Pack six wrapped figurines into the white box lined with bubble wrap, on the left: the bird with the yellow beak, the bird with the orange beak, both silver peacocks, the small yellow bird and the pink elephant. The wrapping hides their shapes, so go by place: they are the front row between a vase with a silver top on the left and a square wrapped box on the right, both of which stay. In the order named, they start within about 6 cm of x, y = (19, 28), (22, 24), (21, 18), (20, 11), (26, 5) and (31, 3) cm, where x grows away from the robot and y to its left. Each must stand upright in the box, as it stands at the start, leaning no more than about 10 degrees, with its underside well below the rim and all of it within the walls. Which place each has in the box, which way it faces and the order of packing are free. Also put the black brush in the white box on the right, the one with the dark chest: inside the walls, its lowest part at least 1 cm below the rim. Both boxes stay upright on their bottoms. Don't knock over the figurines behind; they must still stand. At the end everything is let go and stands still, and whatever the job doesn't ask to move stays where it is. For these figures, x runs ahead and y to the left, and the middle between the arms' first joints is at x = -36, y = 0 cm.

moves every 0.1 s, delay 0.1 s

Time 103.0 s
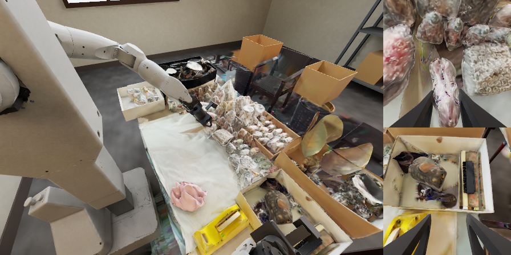C545 R564630271559575531547500411049e452541198 L525656414550585513549484414036e411581466

L501498501
hold
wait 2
L495500498
L491500496
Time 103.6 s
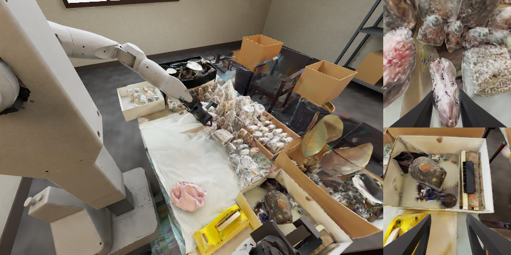C545 R564630271559575531547500411049e452541198 L525655414551585514549484414036e411581466

L491501496
L491503497
L491504497
L491504496
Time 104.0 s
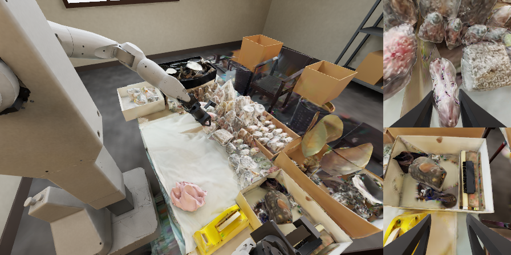C545 R564630271559575531547500411049e452541198 L523654413551585514549484414036e410581467

L492504496
L493507497
L494508497
L495508498
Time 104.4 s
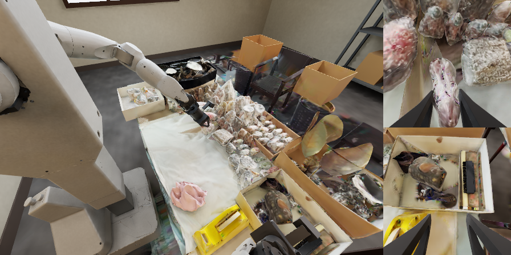C545 R564630271559575531547500411049e452541198 L521654412551585513549484415036e409581468

L496506499500501501525
L498504499500501501525
L498503500500500501517
L498504500
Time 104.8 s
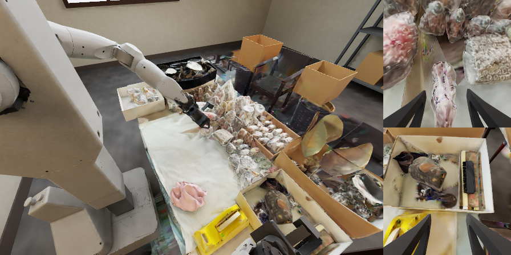C545 R564630271559575531547500411049e452541198 L520656412551585513550484415058e409582468

L498503500
L498503499
L498503499
L499502500
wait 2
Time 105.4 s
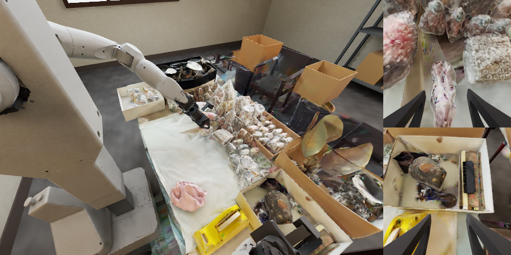C545 R564630271559575531547500411049e452541198 L520656412550585513549484415059e409582468

hold
L499507499
L499513499
L498516500
L498517499
L499515496
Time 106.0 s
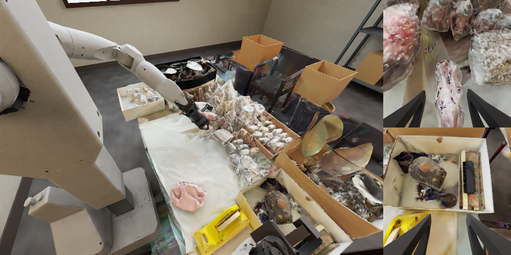C545 R564630271559575531547500411049e452541198 L519660413550586514550485415059e408583467

L500513496
L500509497
L501504498500500499491
L502501499500500499491
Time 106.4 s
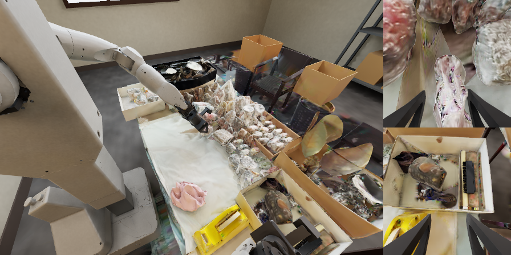C545 R564630271559575531547500411049e452541198 L518665412550586514550485415057e408585466

L502499499500500499482
L501499500500500500482
L501499500501500500482
L501499500501500500491
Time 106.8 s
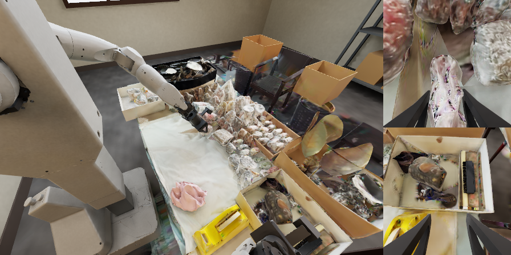C545 R564630271559575531547500411049e452541198 L519665411550585513549484415045e408585466

L501500500500500500491
L499496499500500500491
L497492499
L495489500
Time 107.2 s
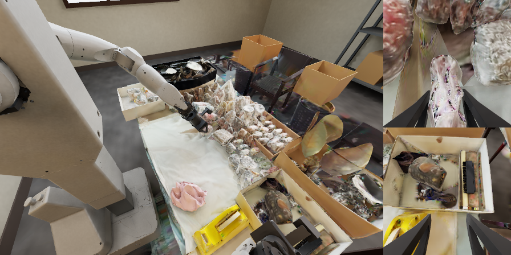C545 R564630271559575531547500411049e452541198 L518665411550585514550485414045e408585466

L496487498
L499489502
L502492503
L502495502
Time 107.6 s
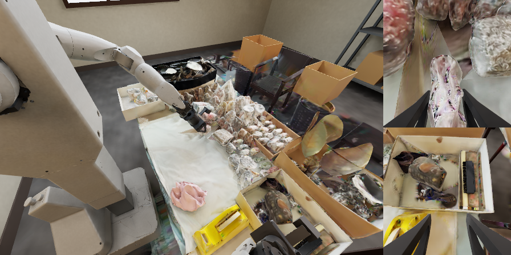C545 R564630271559575531547500411049e452541198 L516663410550586513549485414045e407585467

L502496501
L502496501
L501496501
L501497501
hold
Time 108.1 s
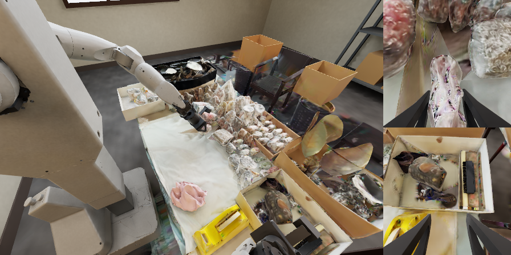C545 R564630271559575531547500411049e452541198 L517662410550585513549485414045e407584467

hold
hold
L492488499500504500490
L485476498500508500490
L473464504500513500490
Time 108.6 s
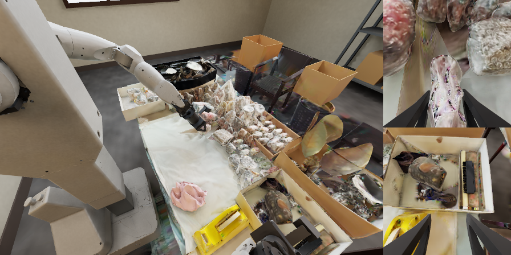C545 R564630271559575531547500411049e452541198 L516661410550585513548484414045e407584468

L466459512500516499490
L459457517501518499490
L457457520502518500490e450473533
L453459519501516500490e445476529
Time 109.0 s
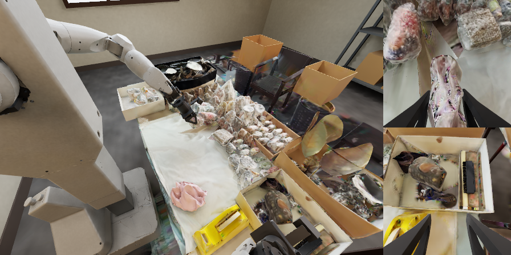C545 R564630271559575531547500411049e452541198 L504646411552586501529484406045e396574479

L449463518500514499490e441476526
L448479518500509500490e444481520
L450489519501504501490e448485515
L455496518
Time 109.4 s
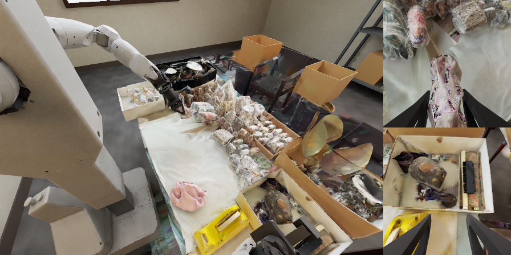C545 R564630271559575531547500411049e452541198 L486632417552585492511484402045e376565489

L470502511
L472503509
L469501508
L462501510499499500490
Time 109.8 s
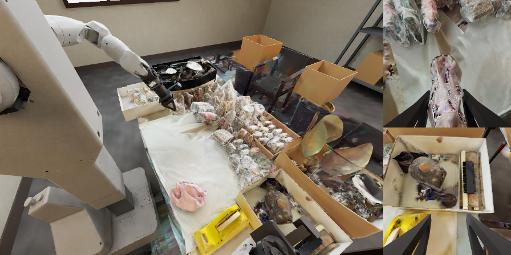C545 R564630271559575531547500411049e452541198 L475632422552585493511485402045e364562492

L471504514
L471504513
L469501510500499500490e465493499
L463500509e459490498
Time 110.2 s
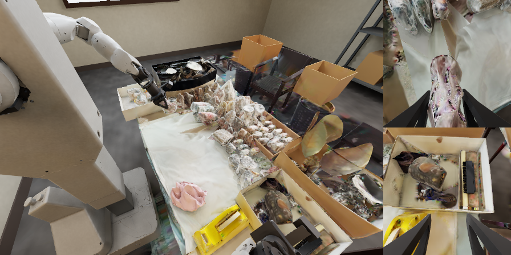C545 R564630271559575531547500411049e452541198 L464632427552585493512485402045e351557493

L468506511
L466508511500498503490
L467504511
L464500510500499500490
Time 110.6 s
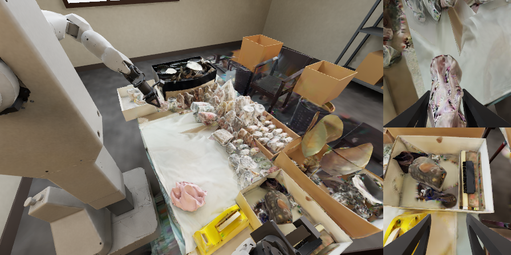C545 R564630271559575531547500411049e452541198 L451632430552585493513484402045e337553492

L471503513
L470503511
L469501510
L462500510499499500490
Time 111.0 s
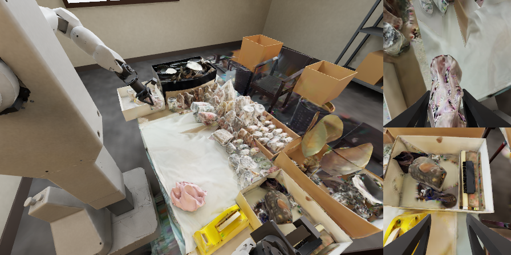C545 R564630271559575531547500411049e452541198 L441631434553585494514484402045e325546490

L469504514501497501490
L470503512
L470501509500499500490
L463500510
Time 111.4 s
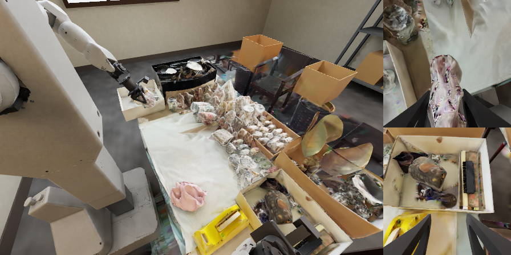C545 R564630271559575531547500411049e452541198 L429631438553584495516484403045e314538487

L469503513501498502490
L471502515501498502490e482472490
L471501514500498500490e483468489
L460503516e479460485
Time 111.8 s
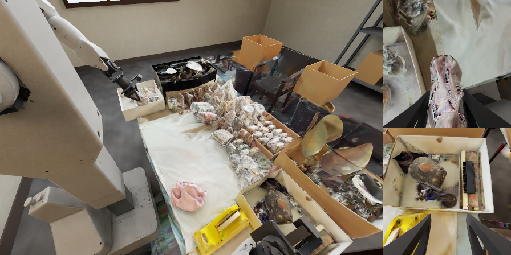C545 R564630271559575531547500411049e452541198 L420630443554584497518485403045e305529482

L459507516500497503490e480464486
L464505524501496503490
L474501525500497501490
L474501529500496501490
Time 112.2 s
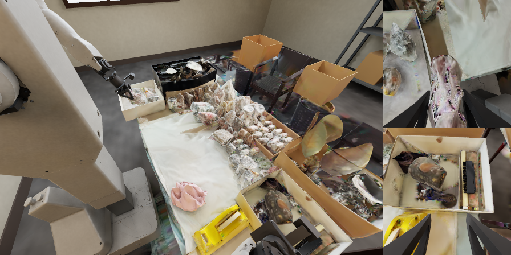C545 R564630271559575531547500411049e452541198 L408631449553585497521483404045e298518478

L478502526502496501490
L483511524501496501490
L487519523500497501490e506496504
L489520521500497501490e509498506
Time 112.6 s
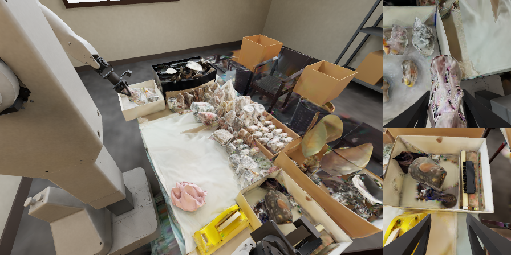C545 R564630271559575531547500411049e452541198 L402633459553585500526484405045e295512474

L491529511
L494538501
L500529494
L501526494
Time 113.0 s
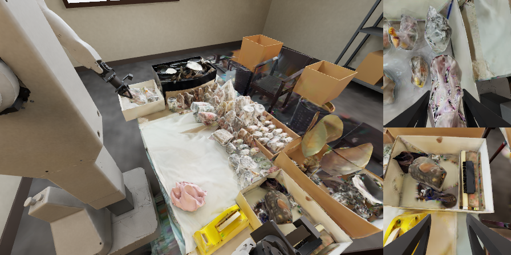C545 R564630271559575531547500411049e452541198 L399641465553585503529486405045e298514477

L500525497
L498520501e512510509
L498519496e512510509
L497519495
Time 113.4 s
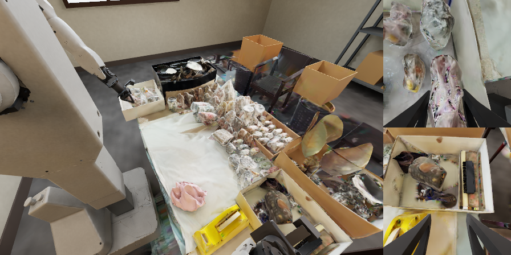C545 R564630271559575531547500411049e452541198 L400650464553585503528485405045e303521481

L493523497
L497515497
L499511497
L500510499
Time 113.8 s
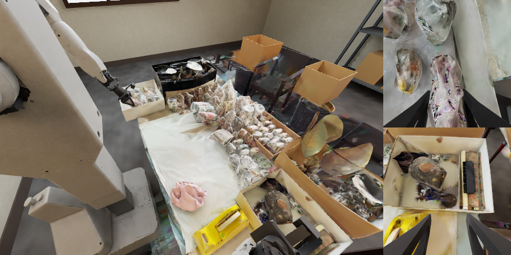C545 R564630271559575531547500411049e452541198 L399656463552585502528484405045e305524483

L498511499
L498511497
L498511497
L498511498
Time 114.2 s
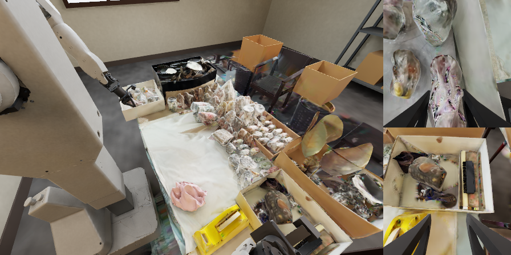C545 R564630271559575531547500411049e452541198 L400658463553585502528484405045e306527483

L498510498
L498506498500501500515
L498504498500501500515
L498503499500500501512
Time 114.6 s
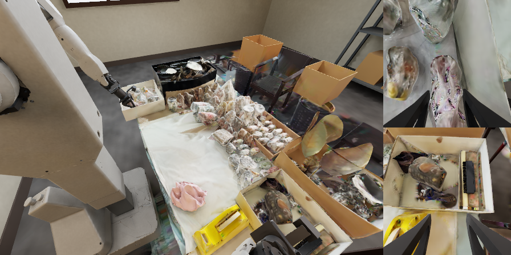C545 R564630271559575531547500411049e452541198 L400660463553585501528484405046e307529484

L497503499
L498503498
L497503498
L497503498
L498502499
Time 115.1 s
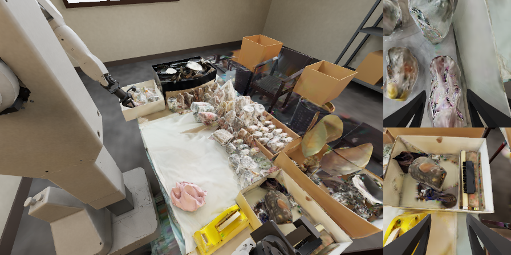C545 R564630271559575531547500411049e452541198 L400660463553585501527484405057e307529484

hold
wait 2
L497488499
L494476498
L490458497
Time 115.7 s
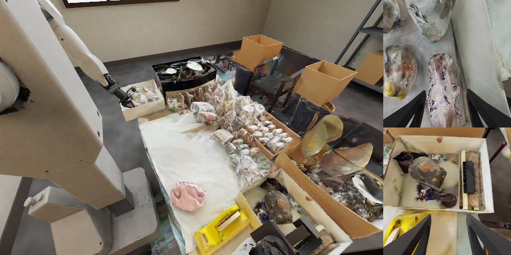C545 R564630271559575531547500411049e452541198 L399659462552585501527484405057e306527483

L487448500
L487444504503498500500
L492463506503498500500
L493464507504498501500e493462485
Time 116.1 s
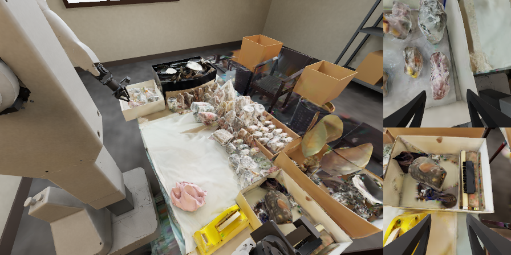C545 R564630271559575531547500411049e452541198 L394642461552585503528486405057e300511478

L496476504502498501500e498474491
L492466509506496503500
L486461522511492506500
L495467516509495502500
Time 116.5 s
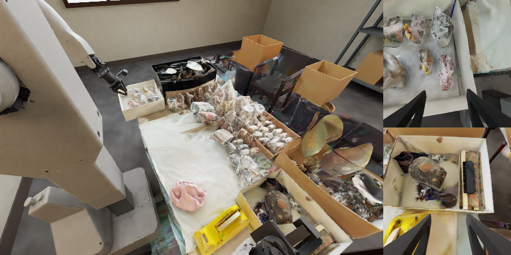C545 R564630271559575531547500411049e452541198 L393633464550586508532491406057e298502474

L499484507504498500500
hold
L501500498
hold
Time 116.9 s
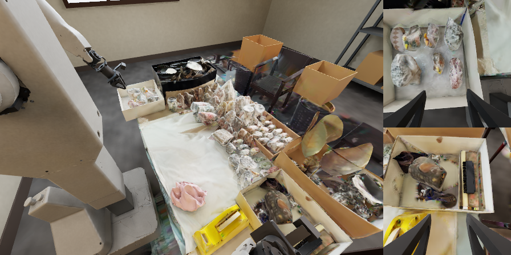C545 R564630271559575531547500411049e452541198 L392624469547586518536500407057e296495469

hold
hold
hold
hold
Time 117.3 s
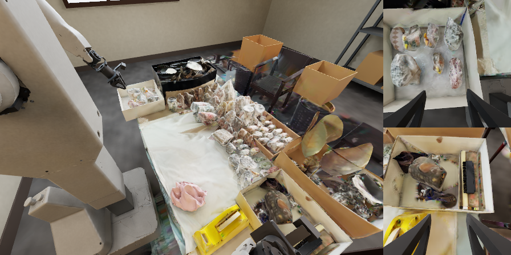C545 R564630271559575531547500411049e452541198 L392624468547587518536500407057e296495469

hold
hold
hold
hold
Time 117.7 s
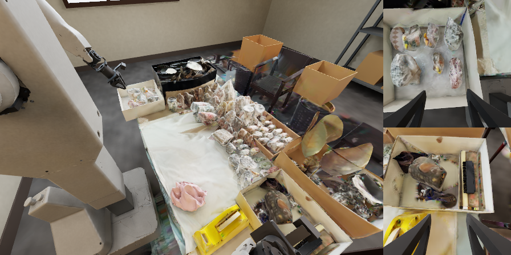C545 R564630271559575531547500411049e452541198 L392624468547587518536500407057e296495469

hold
hold
hold
hold
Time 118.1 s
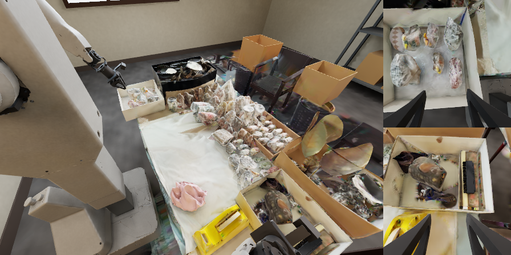C545 R564630271559575531547500411049e452541198 L392624468547587518536499407057e296495469

done
